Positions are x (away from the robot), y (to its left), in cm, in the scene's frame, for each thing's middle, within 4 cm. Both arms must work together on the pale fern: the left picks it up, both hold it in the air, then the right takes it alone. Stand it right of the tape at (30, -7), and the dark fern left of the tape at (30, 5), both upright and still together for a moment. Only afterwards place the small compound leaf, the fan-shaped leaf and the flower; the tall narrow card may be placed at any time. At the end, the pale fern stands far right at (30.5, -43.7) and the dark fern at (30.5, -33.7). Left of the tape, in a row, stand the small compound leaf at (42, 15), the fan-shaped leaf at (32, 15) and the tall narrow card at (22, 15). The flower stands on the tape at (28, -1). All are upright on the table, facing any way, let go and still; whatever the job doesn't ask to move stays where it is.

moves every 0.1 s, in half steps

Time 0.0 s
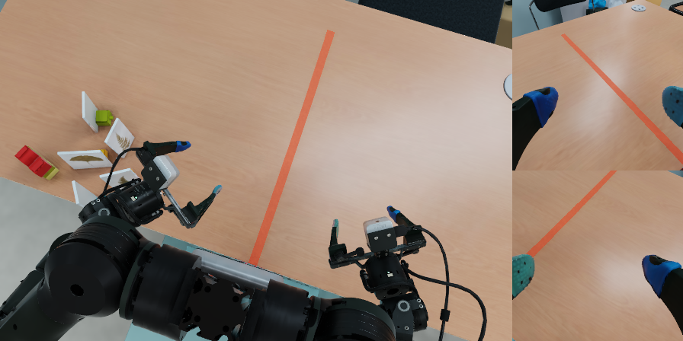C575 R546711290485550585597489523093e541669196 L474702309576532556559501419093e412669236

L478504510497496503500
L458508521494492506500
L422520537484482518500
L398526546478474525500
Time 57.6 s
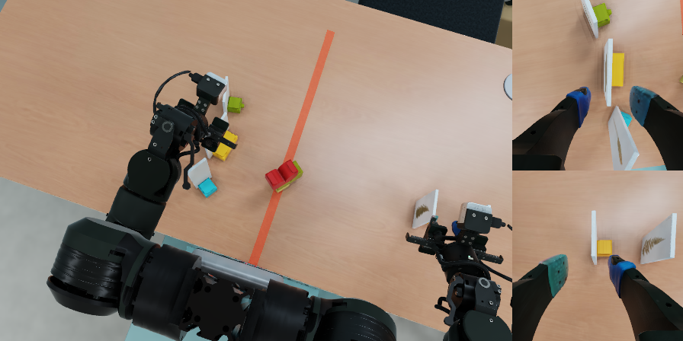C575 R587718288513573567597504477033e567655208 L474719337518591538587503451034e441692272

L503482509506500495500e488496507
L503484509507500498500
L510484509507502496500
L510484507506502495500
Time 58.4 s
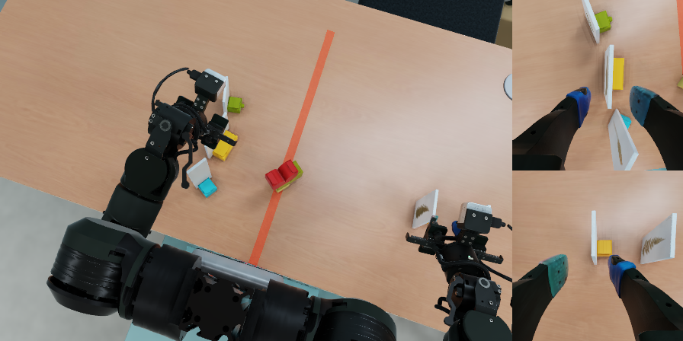C575 R587718288513573567597504477033e567655208 L474717338519590540587503452034e440691273

hold
hold
hold
hold
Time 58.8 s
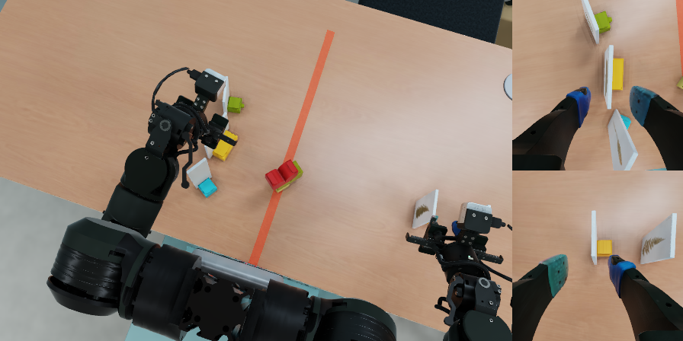C575 R587718288513573567597504477033e567655208 L475717338519590540587503452034e440691273

hold
hold
hold
hold
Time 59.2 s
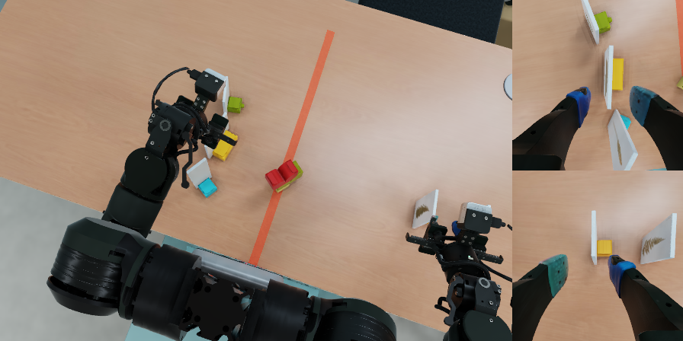C575 R587718288513573567597504477033e567655208 L475717338519590540587503452034e440691273

hold
hold
hold
hold
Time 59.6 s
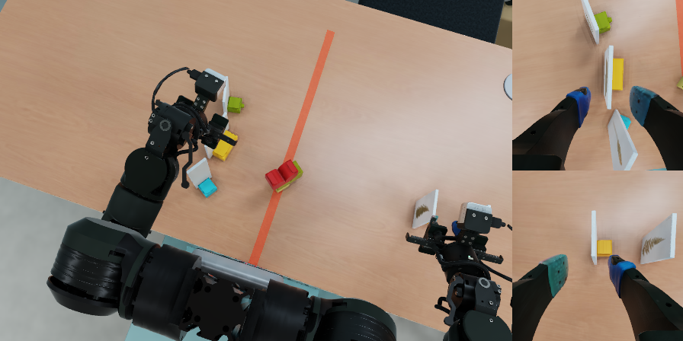C575 R587718288513573567597504477033e567655208 L475717338519590540587503452034e440691273

done
